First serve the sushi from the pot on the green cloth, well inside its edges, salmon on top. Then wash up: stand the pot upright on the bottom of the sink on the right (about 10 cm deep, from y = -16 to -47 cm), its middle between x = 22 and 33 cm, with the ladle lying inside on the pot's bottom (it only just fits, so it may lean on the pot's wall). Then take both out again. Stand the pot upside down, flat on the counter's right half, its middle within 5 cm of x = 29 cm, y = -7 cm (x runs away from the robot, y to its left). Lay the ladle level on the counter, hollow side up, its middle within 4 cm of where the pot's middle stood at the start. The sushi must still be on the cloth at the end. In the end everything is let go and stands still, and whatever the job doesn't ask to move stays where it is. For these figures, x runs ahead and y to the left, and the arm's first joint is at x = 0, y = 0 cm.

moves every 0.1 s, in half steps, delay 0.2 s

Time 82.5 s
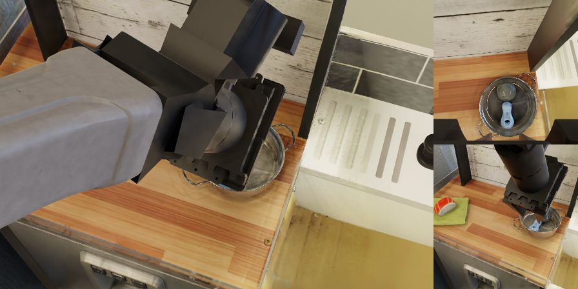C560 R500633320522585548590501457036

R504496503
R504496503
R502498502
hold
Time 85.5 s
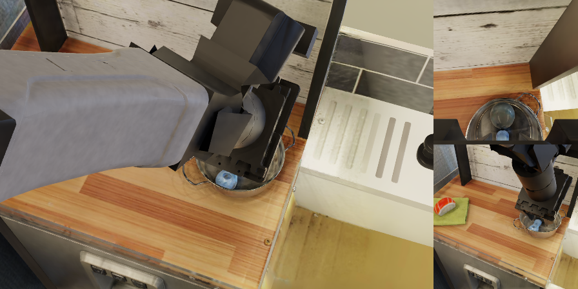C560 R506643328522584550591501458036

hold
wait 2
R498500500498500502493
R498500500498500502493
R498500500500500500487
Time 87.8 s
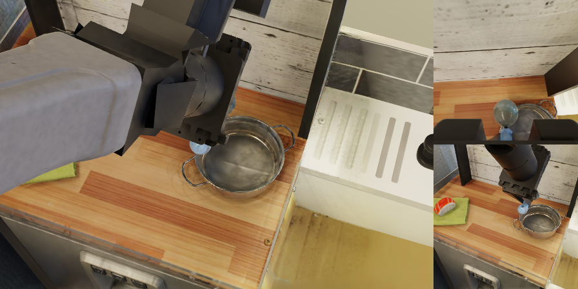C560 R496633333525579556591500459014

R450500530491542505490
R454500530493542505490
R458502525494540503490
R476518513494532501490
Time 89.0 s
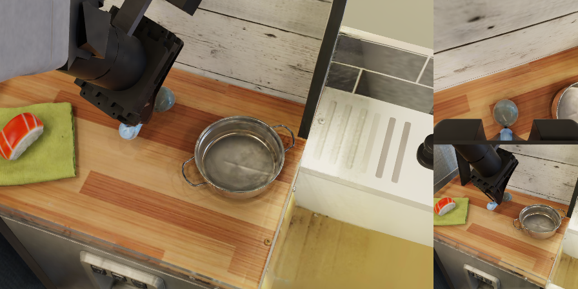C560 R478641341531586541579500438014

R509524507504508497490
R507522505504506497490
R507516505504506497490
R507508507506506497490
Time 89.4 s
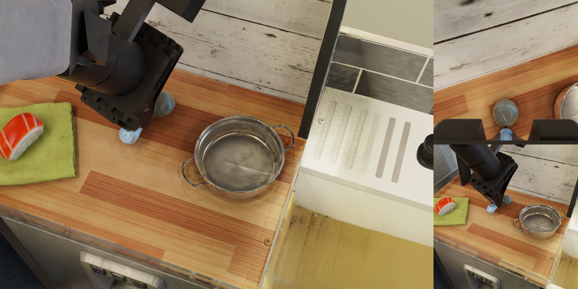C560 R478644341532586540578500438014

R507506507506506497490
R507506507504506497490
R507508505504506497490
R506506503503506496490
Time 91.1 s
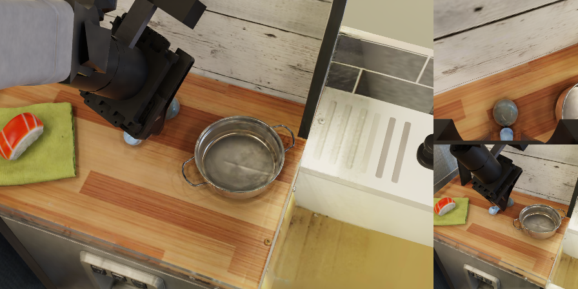C560 R479645342535584541576500436041

hold
R495488495509498491500
R491476491518500482500
R492466487530502474500
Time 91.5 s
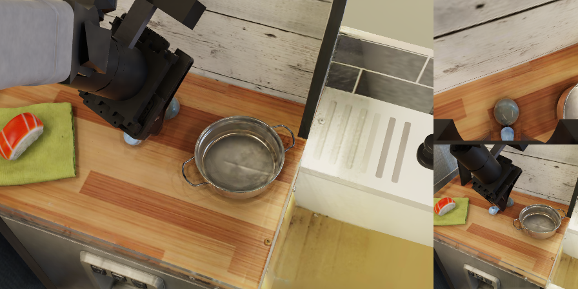C560 R479645342534584542577501436040

R489458489539502467500
R494454497545504464500
R499450504551506462500
R508450517542508471500
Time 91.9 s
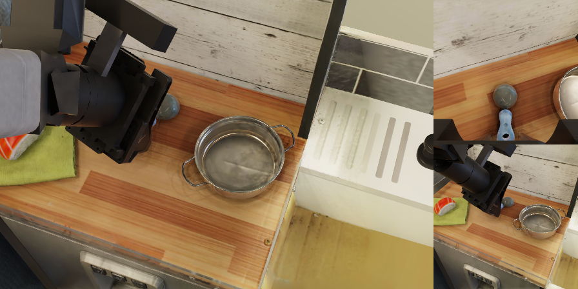C560 R475646336540577550579498439040

R510446519544510475500
R509444521544510475500
R502448512542506475500
R501450510539506477500
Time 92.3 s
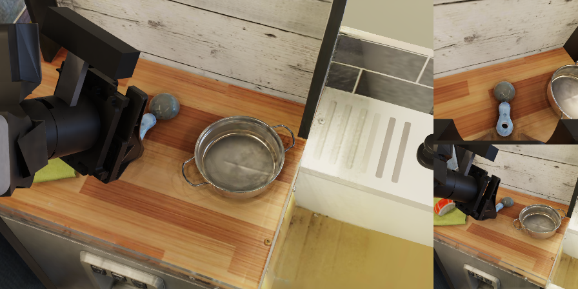C560 R474644334549563560579497439040

R504448515537506479500
R504446515539508479500
R502446514539508479500
R502454512530508486500
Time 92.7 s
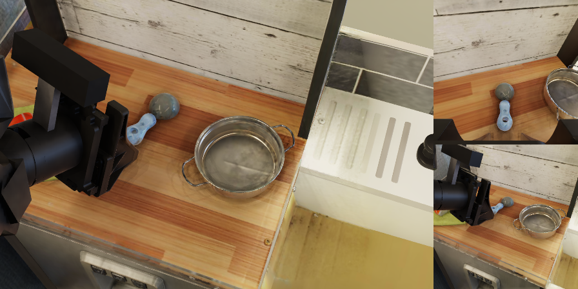C560 R473643333554550567579496439040

R506462513521508491500
R509470511515508494500
R507478507511506495500
R505484505506504497500
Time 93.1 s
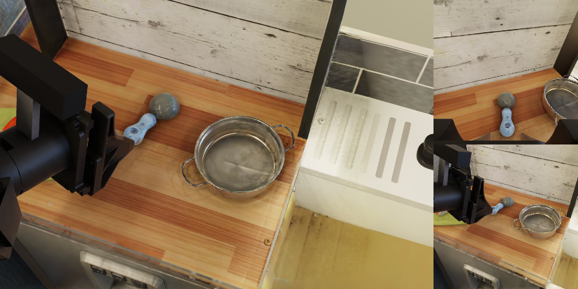C560 R472639334557539572579499438040

R504488503504504497500
R504492501
R502492502
R500494502
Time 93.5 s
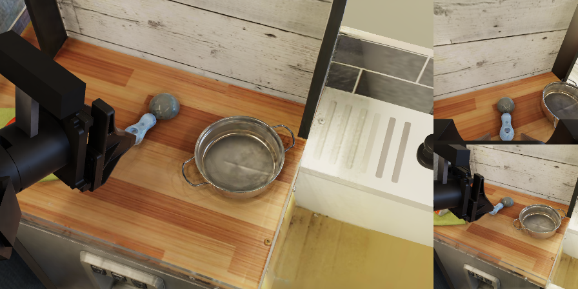C560 R473637335559536572578499437040

hold
hold
hold
hold
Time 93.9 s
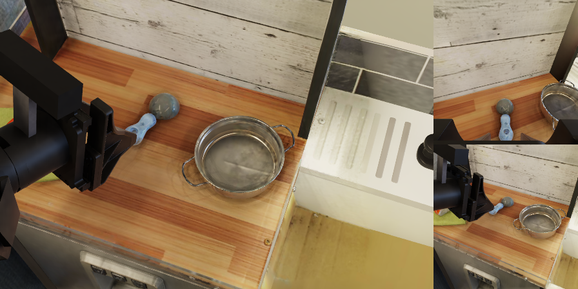C560 R473637334560535572577499436040

R505512509500496500500
R510522513
R510526513500494502500
R511528511500494502500
R509522511501492504500
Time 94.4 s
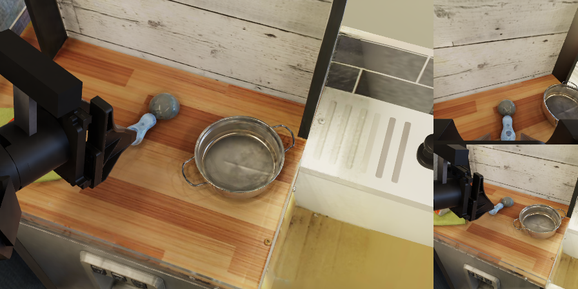C560 R473638336560534573578498437040

R506522513501492504500
R507520511501492504500
R505516509502494502500
R505518509
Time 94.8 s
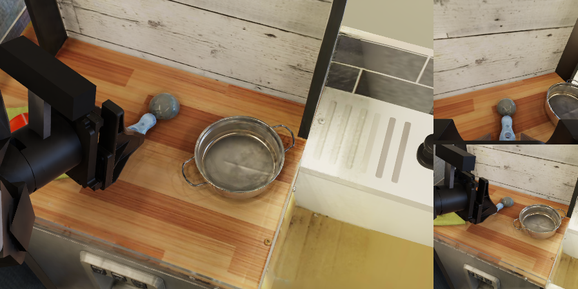C560 R475642337558535574579499439040

R505520509
R507520507
R507514505
R505508505
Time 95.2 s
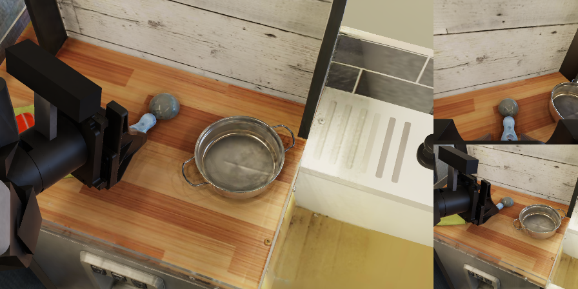C560 R475644338557534574580499439040

R503506504
R502508500
R504510499
R504510499
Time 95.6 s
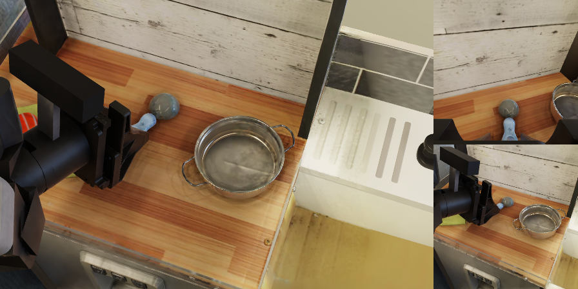C560 R476644339557533575580500440040

R502510498
R500508498
R500504500
R500502500
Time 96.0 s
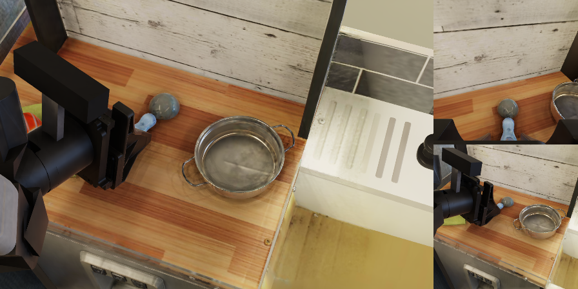C560 R476645339556534575580500440040

hold
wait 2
R500500498500500500495
R500500498500500500495
R500500498500500500492
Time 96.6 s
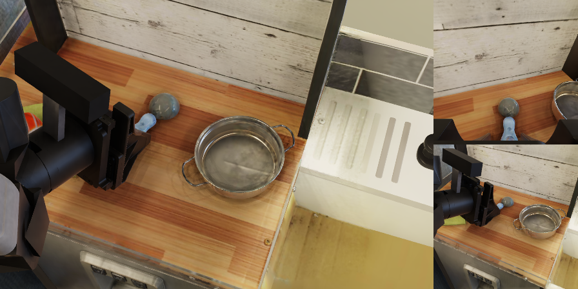C560 R476645339556535575580500440038

R500500500500500500492
R500500500500500500495
R500500500500500500492
R500500500500500500492
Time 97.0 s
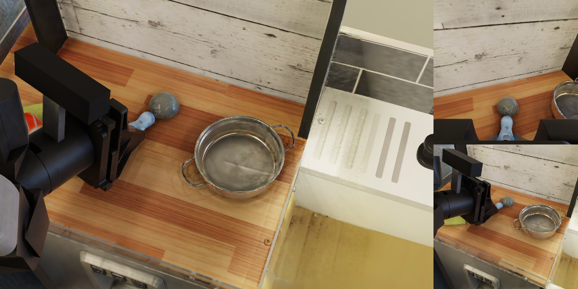C560 R476645339556535575580500440024

R500500500500500500492
R500500500500500500492
R500500500500500500495
R500500500500500500495
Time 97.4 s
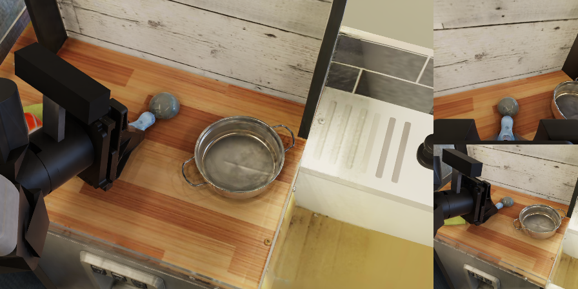C560 R476645339556535575580500440020

R500492500500500500506
R500486500
R500474498497504504500
R498464498495508507500
R498460498492512511500
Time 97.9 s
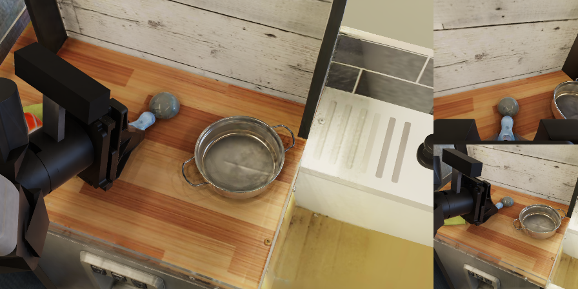C560 R476644339556535575580500440020

R498464498490514515500
R497480492486516516500
R498494482482520516500
R501502480482520518500
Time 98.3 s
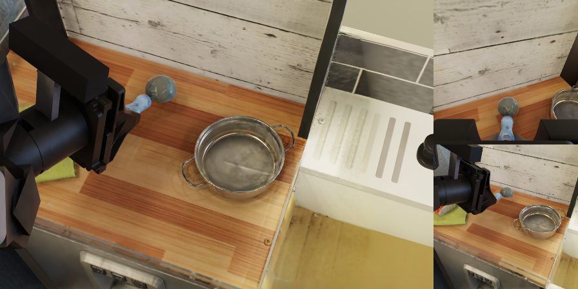C560 R475637340556537574579505438020

R501498480482522516500
R500490482486522518500
R500484486487524519500
R500480486489526519500
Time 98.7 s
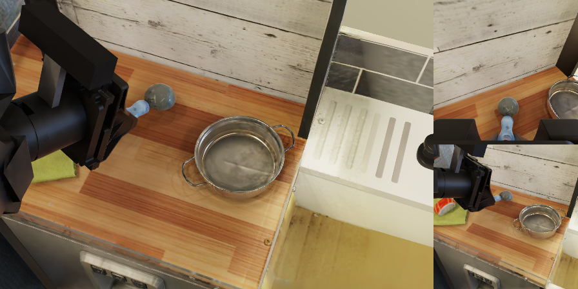C560 R475638339557547567574505433020

R500482484489526519500
R502482482489526519500
R503482480487526521500
R500480482487526521500
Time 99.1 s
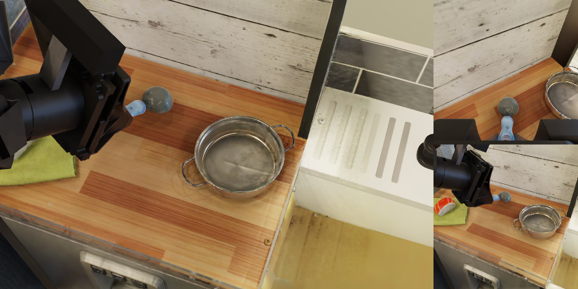C560 R474637339559556559567508426020

R496482483487524521500
R490484481484528528500
R489488474479532534500
R487488472475536539500
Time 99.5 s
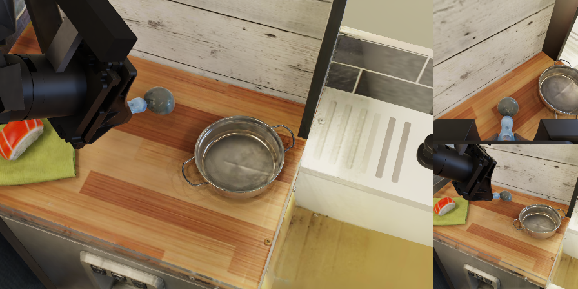C560 R474634339559563550557511419020

R486490468474538541500
R483494463474538541500
R481494461474538541500
R481494463474538541500
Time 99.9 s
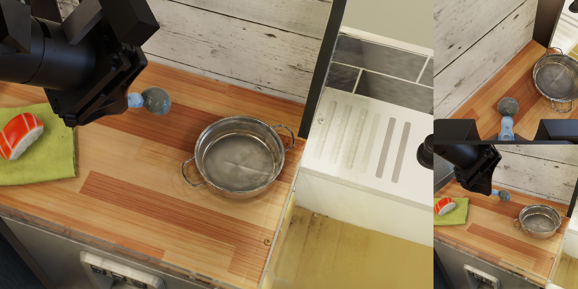C560 R474631339555575537542514410020

R480490469476538541500
R483490474482528532500
R483492476487518521500
R485494476491510511500
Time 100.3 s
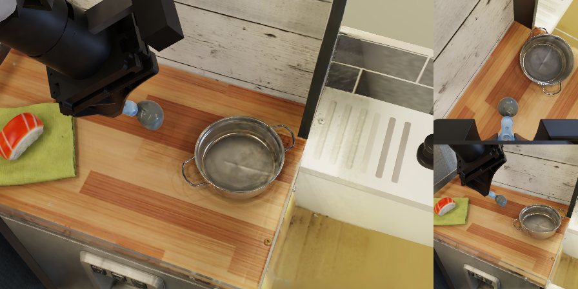C560 R473630337545587522523512403020

R488492482493506507500
R491492489495504505500
R493490489496504503500
R497490494
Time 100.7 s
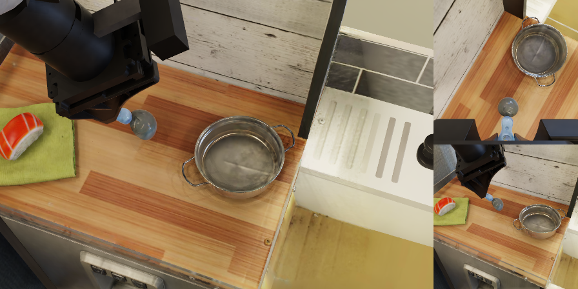C560 R471631335540590517518510402020

R498490498
R500494500
hold
hold
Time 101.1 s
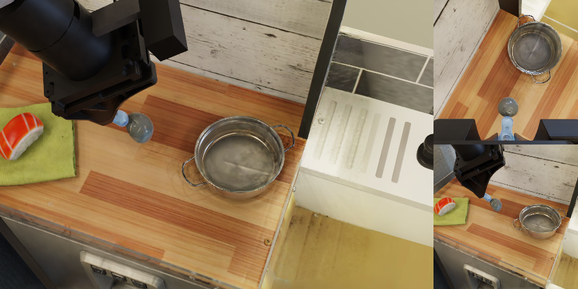C560 R471629334540591515517509402020

hold
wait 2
R498496502499508510500
R496494503497518520500
R496494503497524526500
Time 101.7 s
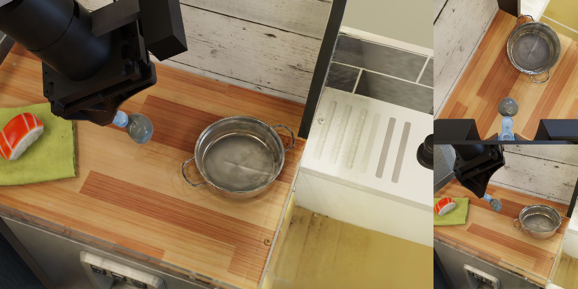C560 R471629334539591514516508402020

R496498499495524526500
R491504493493522525500
R489504491493522525500
R491504495495522526500
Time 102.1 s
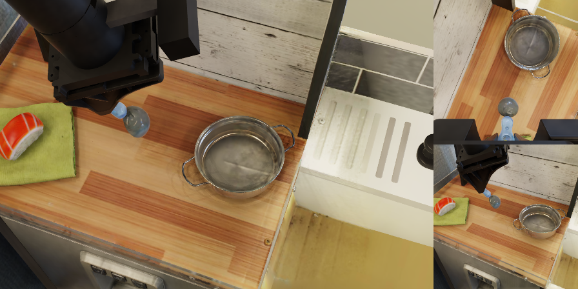C560 R471627336531594511505510401020

R492502497495522524500
R492502499497522524500
R492502501497522524500
R491502505500526530500
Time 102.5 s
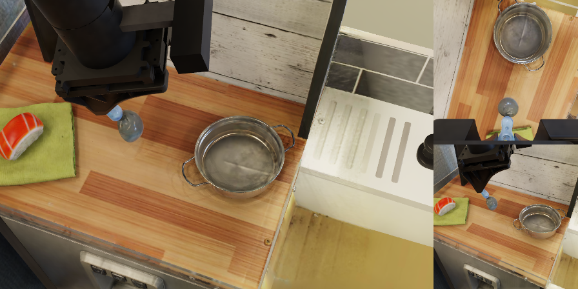C560 R470627335522597507494508401020

R493502509502532534500
R492502513505538539500
R490502517507540541500
R487502521509540541500
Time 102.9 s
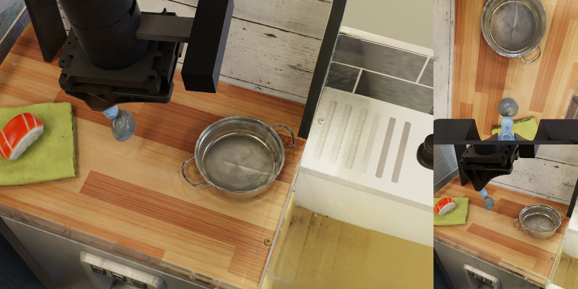C560 R470627336509599506479507402020

R487504521509540541500
R489508523511538542500
R489512523513538540500
R491518523515538540500
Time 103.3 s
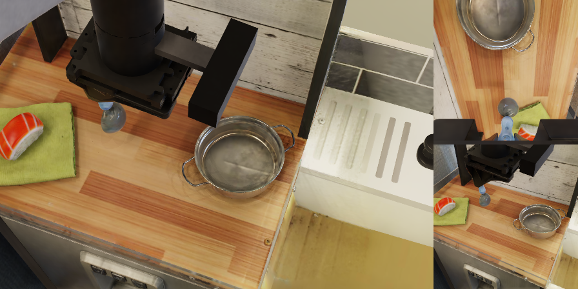C560 R469625339492599510459505409020

R491520525517536539500
R494516528520532533500
R496512528523526527500
R498510528523522523500
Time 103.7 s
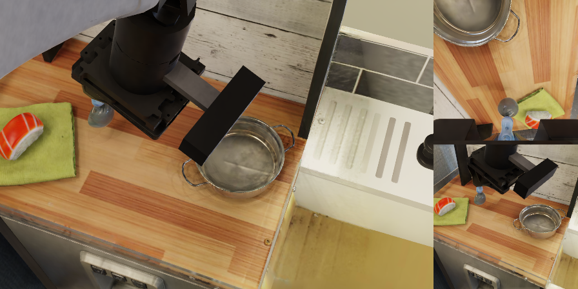C560 R468627340475595517442499419020

R501506526524520519500
R503506527529522522500
R503508527533524523500
R503504525532522520500
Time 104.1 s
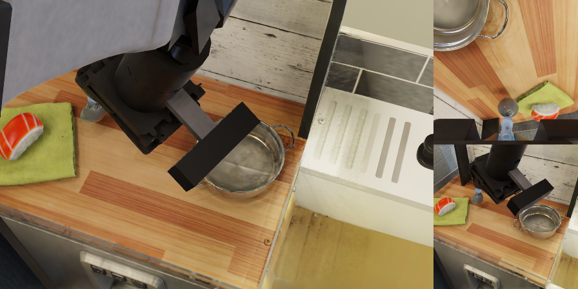C560 R467629342466590526433496426020

R505492525527514510500
R507486523522508501500
R508486517516504498500
R505490509512502498500
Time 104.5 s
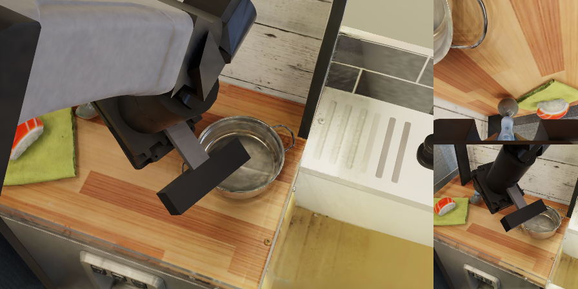C560 R467632344459584537427494432020

R503492504510502497500
R506494503508502497500
R504494503508502497500
R504492503506502497500
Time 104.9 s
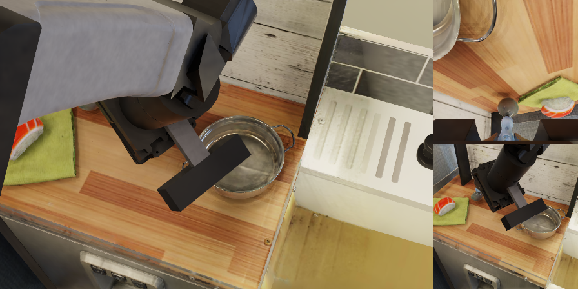C560 R467631345459582540426496433020

R502494502
hold
hold
R501504496
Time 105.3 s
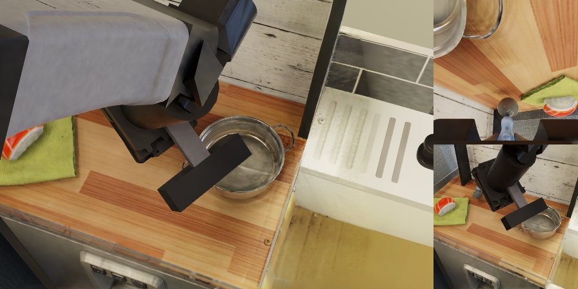C560 R467630346461581543425500433020

R499504496
R498504498
R498502498
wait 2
R500518498
R503534496
R519544480489498491500
R535550466478498481500
R532544472478498481500
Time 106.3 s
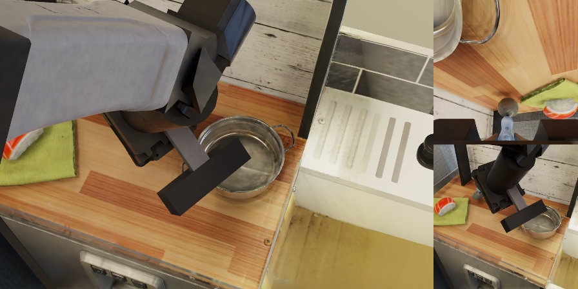C560 R467632345461582543425500434020

R531554464471498478500
R531562460463498473500
R536570452457500470500
R536572452457500470500
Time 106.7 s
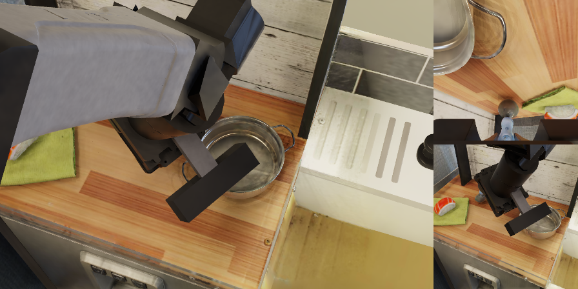C560 R470633344464583543425502434020

R533576450455500472500
R525574451457498476500
R518568456458498478500
R513562459462498481500
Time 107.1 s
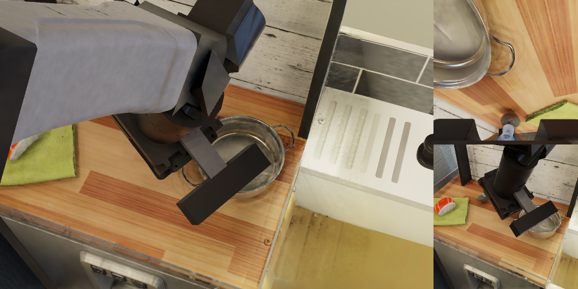C560 R474636342474590536424504435020

R511554463464496483500
R508550467466496483500
R504544470467496488500
R501536474473496490500
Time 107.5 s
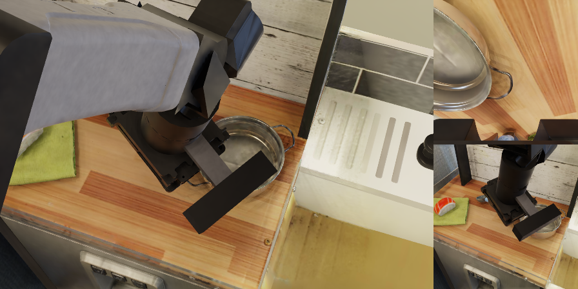C560 R477641339482594528424504435020

R499530478476496495500
R497526479478496495500
R496526481480496497500
R496524481480496497500
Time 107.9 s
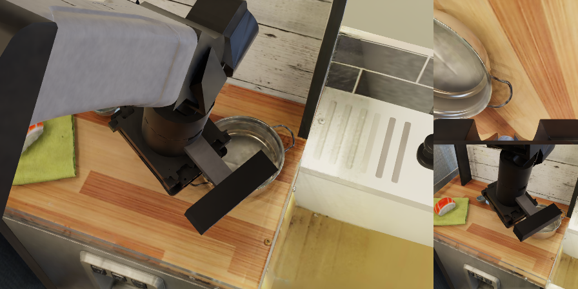C560 R478643338485596523424504435020

R494520483484498500500
R494512485490498501500
R495506489
R499502496
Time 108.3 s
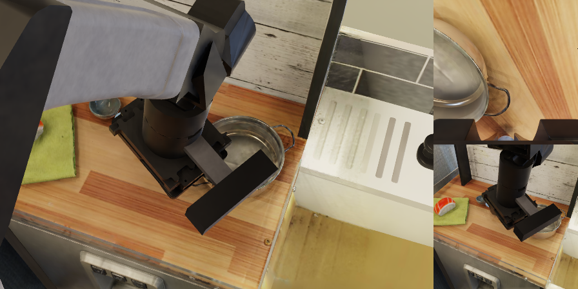C560 R478646336486598517425501434020

hold
hold
hold
R500500502502500500520
R500500502502500500520
